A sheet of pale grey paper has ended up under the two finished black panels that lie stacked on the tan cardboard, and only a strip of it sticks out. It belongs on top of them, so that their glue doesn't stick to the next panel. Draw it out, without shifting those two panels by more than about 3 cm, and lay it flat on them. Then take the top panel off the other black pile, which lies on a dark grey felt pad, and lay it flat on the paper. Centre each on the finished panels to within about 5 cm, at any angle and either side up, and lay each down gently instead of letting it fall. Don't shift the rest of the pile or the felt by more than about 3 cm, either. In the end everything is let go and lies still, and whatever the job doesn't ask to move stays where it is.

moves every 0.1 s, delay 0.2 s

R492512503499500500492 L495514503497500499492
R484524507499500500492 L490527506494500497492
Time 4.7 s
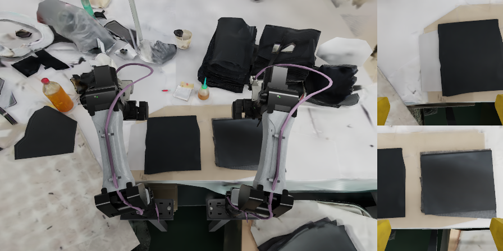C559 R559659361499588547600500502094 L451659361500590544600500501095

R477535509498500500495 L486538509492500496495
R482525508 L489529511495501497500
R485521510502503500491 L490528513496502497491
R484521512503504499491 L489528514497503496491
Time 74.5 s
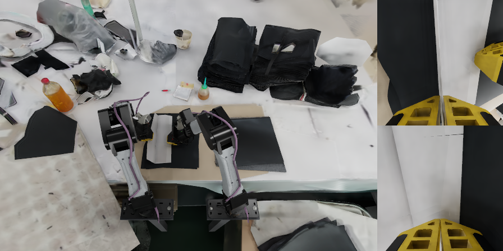C559 R477749375429571500571571498000 L458740375547588495588453501002

R501503498 L499496506503500498500
R501503498 L500496506502499498500
R501503499 L500496506502499498500
R501503499 L500496506502499498500
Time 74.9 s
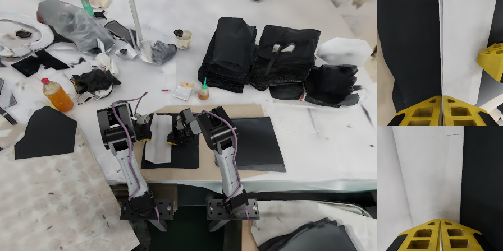C559 R477749375429571500571571498000 L457740375548587494588452501000

R501503498 L500496506502499498500
R501503498 L500496506503499499500
R501503499 L500497506
R502503499 L500497506
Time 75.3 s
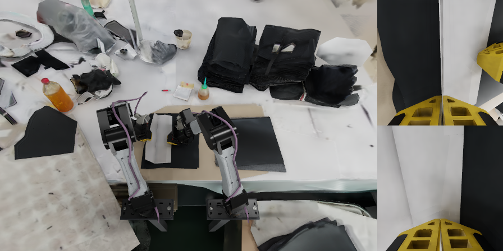C559 R477749375429571500571571498000 L457740375549587494587451502000

R502503499 L500497506
R502503499 L500497505
R502503498 L500497505
R502503498 L500498505
R502503498 L500497504
R502503498 L500497504
R502503498 L500498503
R502504498 L500498503
R502503498 L500498503
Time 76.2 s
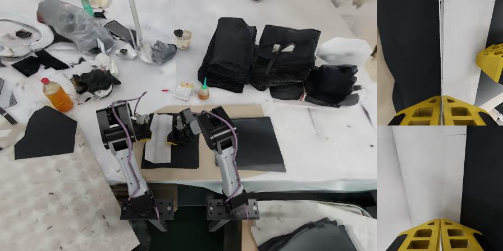C559 R477749375429571500571571499000 L457740375550587495587450502000

R502504498 L500498502
R502503498 L500498502
R502504498 L500498502
R502503498 L500498502
R502503498 L500498502
R502504498 L500498502
R505489498 L500498501
R509474499 L500498501
R509475499
R519467501502500496514
R527459509508500495507 L499504494496501501500
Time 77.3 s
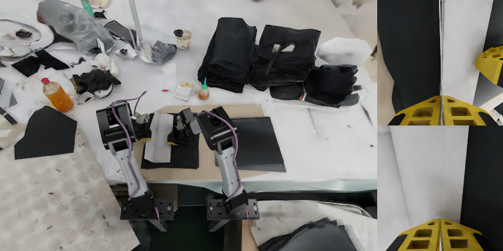C559 R479748372431573496573568495000 L457738378550586500586450500000

R523459514510500497500 L499507490494501501500
R531461517513500494500 L499507489494501501500
R538468517514500490505 L499507488493501501500
R540470515514500489505 L499508488494501501500
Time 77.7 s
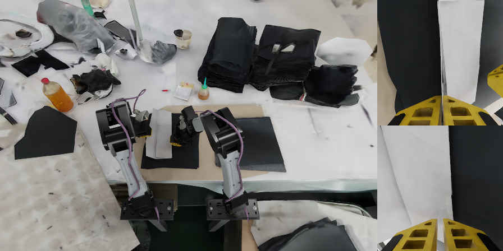C559 R483743371436577496577564496005 L457737379550586502586450498000

R544468516515500488509 L501500490494501500500
R546468516516499487507 L504493492496501499500
R544471515515499487500 L505489494497501498500
R546473515516499486507 L508481496498501497500
